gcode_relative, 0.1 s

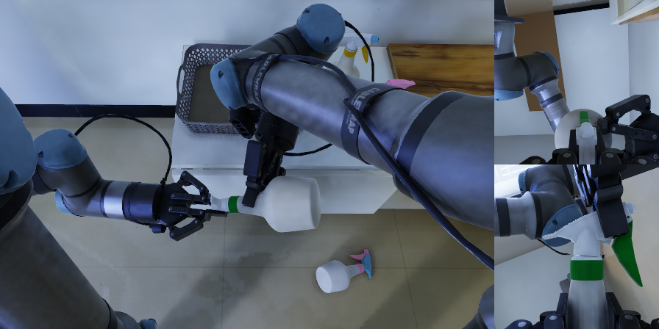R 297 -27 617, -92 34 -19, 5 -38 -92, 36. L 307 33 568, -15 -98 14, 98 -14 11, 14. Camera 79 -4 1174, 46 -2 -89, -3 -100 1

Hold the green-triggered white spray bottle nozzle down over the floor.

T1 G91 G1 X-0.8 Y-0.4 Z-2.1 A0.0 B0.8 C1.3 S77.4
T2 G91 G1 X0.0 Y0.0 Z0.0 A0.0 B0.0 C0.0 S2.8
